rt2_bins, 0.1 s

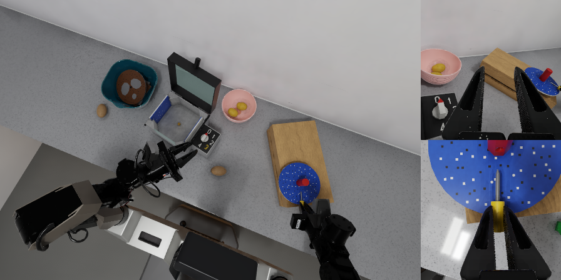R 287 -275 141, 59 22 -78, 36 -93 0, 13. L 300 139 289, 79 -61 5, -58 -73 35, 31. Camera 204 38 907, 22 9 -97, 38 -92 0

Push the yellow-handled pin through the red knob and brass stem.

0 130 128 128 128 128 128 240 128 128 128 128 128 128 174
